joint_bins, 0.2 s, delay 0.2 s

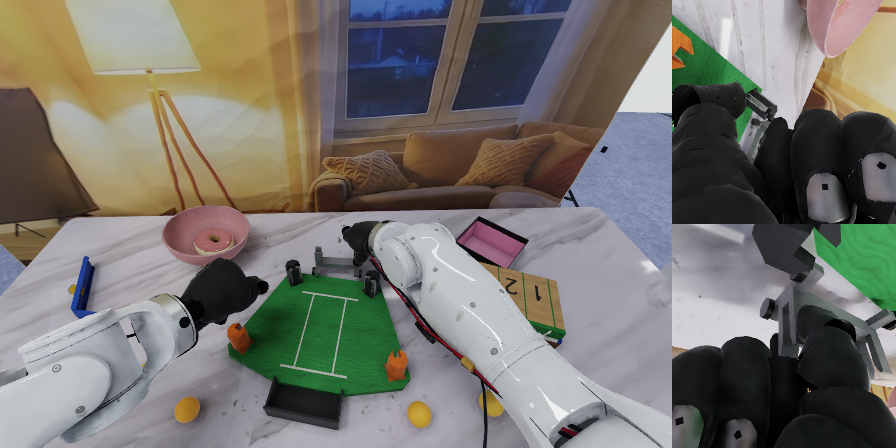R joints -53 -82 55 -55 -65 -3 24, 624 -47 76, 3 25 -97, -99 12 0, 17, tips -51 -115 189, -41 -141 197, -50 -116 104, -25 -109 113, -14 -106 107. L joints 74 -32 -44 -116 87 -3 -21, 466 177 159, 43 10 -90, 79 -52 32, 31, tips -22 118 209, -10 147 209, -23 116 122, -2 110 119, 11 106 111. Camera 164 -9 619, 72 1 -69, 0 -100 -2

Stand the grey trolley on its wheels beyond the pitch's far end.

130 125 128 136 127 130 123 0 128 128 128 128 128 128 128 128 128 128 128 128 128 128 128 128 128 128 128 128 128 128 91 128 128 128 128 128 128 128 128 128 128 128 128 128 128 128
